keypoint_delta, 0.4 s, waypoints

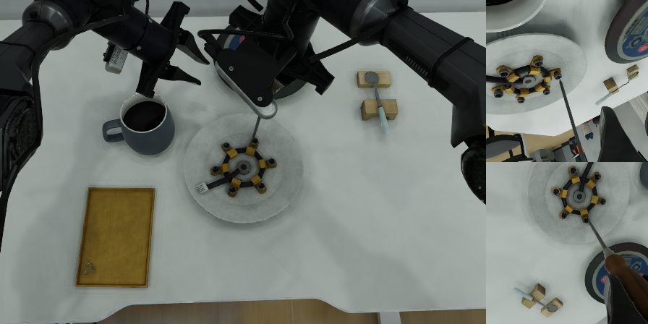R 48 589 385, -7 99 10, -77 -12 63, 21. L -62 693 467, 63 78 4, 37 -34 86, 29. Camera 863, 2 91 41, 100 -2 0

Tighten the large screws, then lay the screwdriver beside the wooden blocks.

R499506501494498506511502492 L500500500502498504498501496
